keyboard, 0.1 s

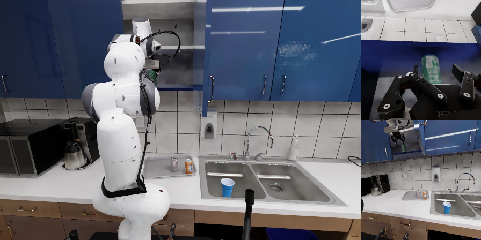R -188 19 1084, -2 73 68, -100 -1 -2, 77. Camera 736, 0 27 96, 100 0 0

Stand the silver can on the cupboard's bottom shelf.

> d6 f26 s1 e1 x1
